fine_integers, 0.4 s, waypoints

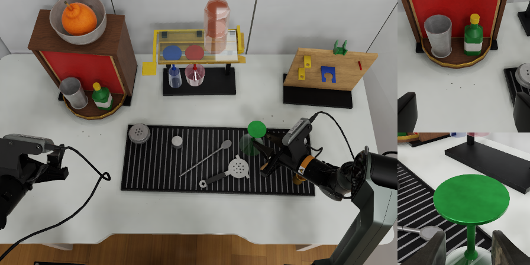R 364 -207 88, 63 69 -34, 73 -68 -2, 33. L 275 302 258, 81 -11 -57, -14 -99 0, 71. Camera -2 -38 1001, 39 0 -92, 0 -100 0
36448,-20734,8751,-20675,-8840,-14300,3312,27479,30154,25842,27269,-1940,14205,7092

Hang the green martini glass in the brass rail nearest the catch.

38016,-19264,6587,-20637,-8865,-14413,3274,27487,30154,25854,27255,-1943,14227,7162
